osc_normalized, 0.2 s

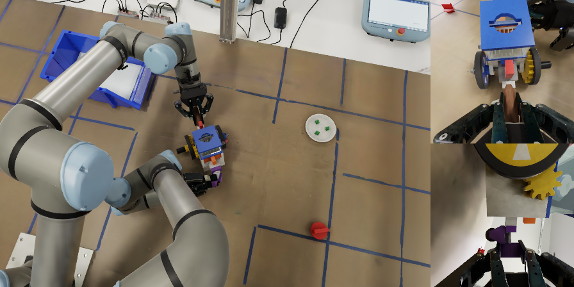R 413 -84 86, 44 -90 1, 27 15 95, 35. L 611 16 61, -56 -29 -77, -46 89 -1, 23. Camera 256 -122 972, 30 7 -95, 22 -98 0

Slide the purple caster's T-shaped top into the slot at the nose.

[0.015, 0.011, -0.006, 0.000, 0.000, 0.000, 0.80, 0.000, 0.000, 0.000, 0.000, 0.000, 0.000, 0.99]
